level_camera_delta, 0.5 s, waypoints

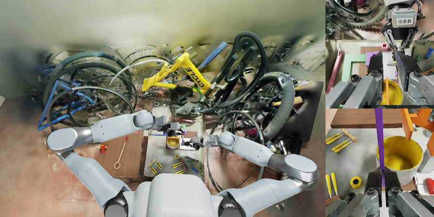R 131 1060 259, -84 55 4, 3 -3 100, 5. L 111 908 293, 74 68 -2, -4 2 -100, 17. Camera 1187, -1 89 46, 100 1 0

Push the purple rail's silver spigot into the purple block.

R502499506499503501495 L500500500500500500501
